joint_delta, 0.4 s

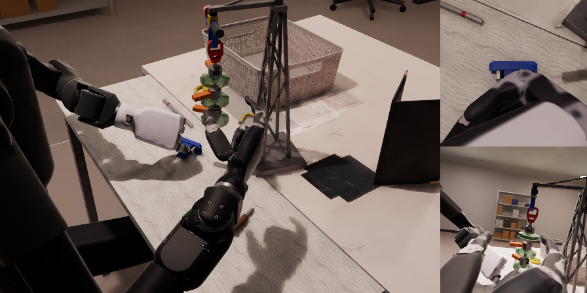R joints -14 -35 10 -15 48 5 9, 402 -143 252, 0 94 35, 99 -5 14, 70, tips 6 79 173, 7 165 178, -12 101 122, -23 102 121, -37 101 123. L joints -41 32 -71 -33 98 3 -54, 394 72 37, 47 25 -85, 48 -88 1, 34, tips 29 106 163, 31 163 168, 30 111 106, 50 114 101, 65 118 97. Camera 47 -779 683, 39 72 -58, 88 -48 -1

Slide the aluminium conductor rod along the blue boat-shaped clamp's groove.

R500500500500500500500507t500501500i500499500m500500500 L511501495526509506524506t500501500i500499500
